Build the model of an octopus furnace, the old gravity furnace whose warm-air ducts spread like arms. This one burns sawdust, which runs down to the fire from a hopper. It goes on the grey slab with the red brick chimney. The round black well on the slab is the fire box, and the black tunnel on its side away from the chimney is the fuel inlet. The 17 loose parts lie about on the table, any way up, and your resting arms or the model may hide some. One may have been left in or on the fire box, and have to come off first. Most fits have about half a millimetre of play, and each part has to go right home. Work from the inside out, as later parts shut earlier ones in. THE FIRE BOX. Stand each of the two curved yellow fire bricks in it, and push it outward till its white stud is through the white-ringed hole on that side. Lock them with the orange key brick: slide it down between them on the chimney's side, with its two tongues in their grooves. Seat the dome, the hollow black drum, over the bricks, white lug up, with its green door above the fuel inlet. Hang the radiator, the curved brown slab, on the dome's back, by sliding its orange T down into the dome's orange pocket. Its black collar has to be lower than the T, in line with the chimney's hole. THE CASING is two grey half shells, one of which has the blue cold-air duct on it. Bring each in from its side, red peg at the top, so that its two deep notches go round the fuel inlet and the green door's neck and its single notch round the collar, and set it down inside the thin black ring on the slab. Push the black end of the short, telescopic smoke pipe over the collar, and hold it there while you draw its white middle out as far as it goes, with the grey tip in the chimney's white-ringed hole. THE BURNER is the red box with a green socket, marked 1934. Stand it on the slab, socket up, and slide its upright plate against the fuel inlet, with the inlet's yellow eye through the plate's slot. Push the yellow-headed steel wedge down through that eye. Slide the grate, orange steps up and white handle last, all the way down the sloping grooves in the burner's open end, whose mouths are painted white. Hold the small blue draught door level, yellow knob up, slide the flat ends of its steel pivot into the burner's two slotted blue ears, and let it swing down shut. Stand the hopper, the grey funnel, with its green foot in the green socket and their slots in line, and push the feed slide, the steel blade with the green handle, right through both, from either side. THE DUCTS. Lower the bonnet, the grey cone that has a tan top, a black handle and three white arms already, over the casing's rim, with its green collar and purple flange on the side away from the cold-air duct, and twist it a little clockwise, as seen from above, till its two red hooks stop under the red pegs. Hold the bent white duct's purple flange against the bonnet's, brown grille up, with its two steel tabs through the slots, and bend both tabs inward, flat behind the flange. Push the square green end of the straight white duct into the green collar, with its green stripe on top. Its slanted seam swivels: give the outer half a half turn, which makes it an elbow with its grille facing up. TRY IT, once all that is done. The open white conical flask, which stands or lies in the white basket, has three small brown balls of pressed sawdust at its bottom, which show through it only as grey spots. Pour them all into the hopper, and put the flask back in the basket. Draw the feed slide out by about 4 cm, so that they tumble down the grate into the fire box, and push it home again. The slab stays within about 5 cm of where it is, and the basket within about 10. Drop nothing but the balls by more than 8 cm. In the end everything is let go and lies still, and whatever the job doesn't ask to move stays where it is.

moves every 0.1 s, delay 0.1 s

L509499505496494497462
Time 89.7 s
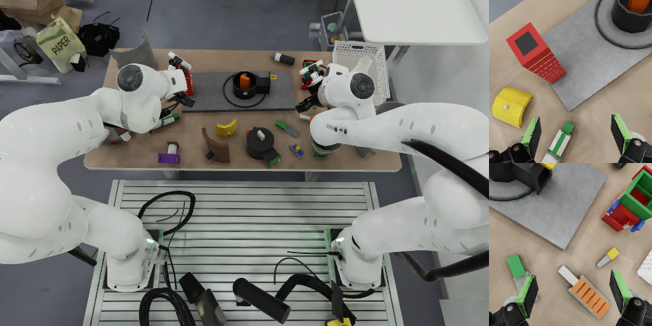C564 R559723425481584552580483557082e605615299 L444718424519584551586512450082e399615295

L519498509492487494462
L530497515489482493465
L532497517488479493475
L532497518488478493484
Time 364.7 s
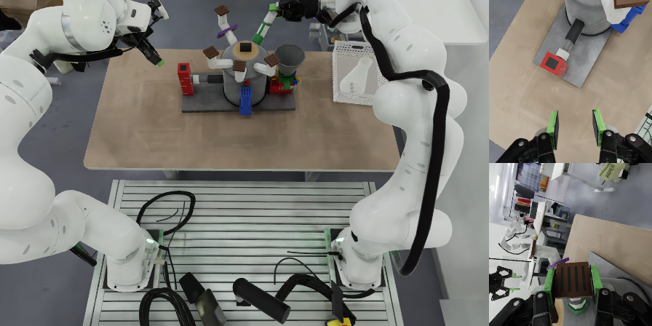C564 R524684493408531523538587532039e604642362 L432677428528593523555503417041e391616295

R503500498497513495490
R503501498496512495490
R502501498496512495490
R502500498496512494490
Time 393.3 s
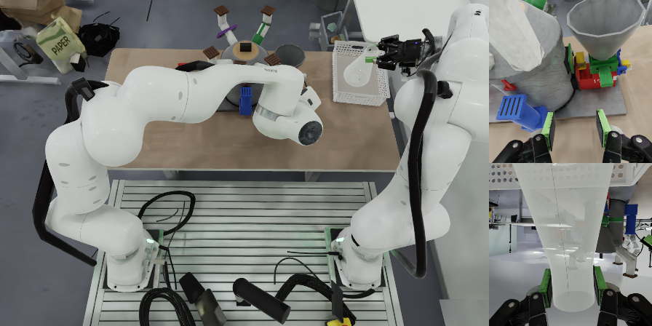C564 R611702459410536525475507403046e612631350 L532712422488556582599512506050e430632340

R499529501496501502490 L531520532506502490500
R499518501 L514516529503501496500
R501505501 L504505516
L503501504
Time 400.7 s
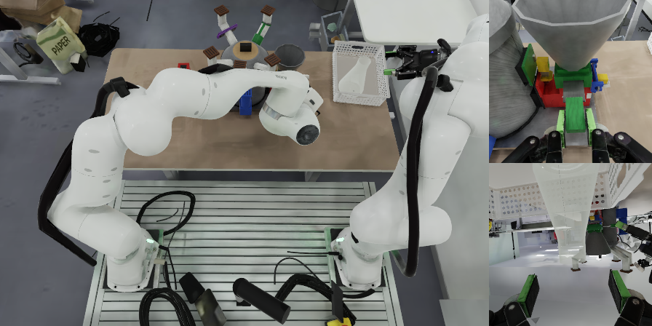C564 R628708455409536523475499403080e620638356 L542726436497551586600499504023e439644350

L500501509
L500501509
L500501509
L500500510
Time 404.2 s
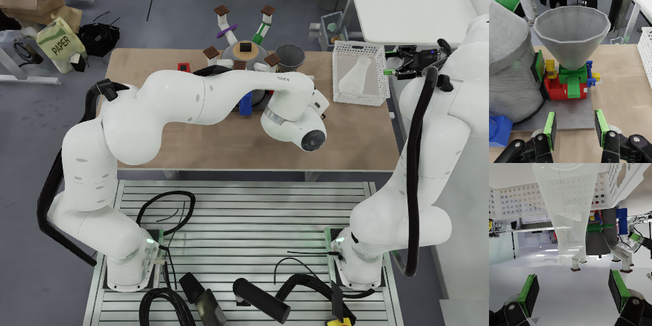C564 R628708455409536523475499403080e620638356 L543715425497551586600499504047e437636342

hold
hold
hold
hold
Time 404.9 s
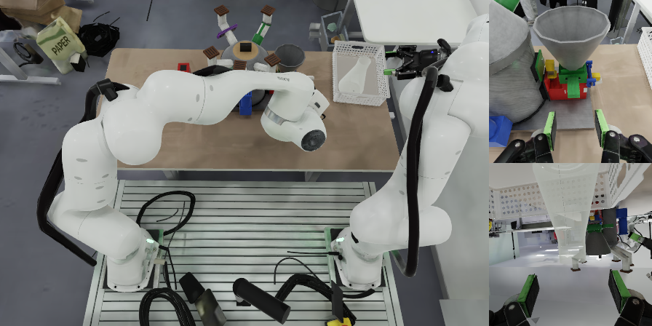C564 R628708455409536523475499403080e620638356 L543715425497551586600499504047e437636342

done
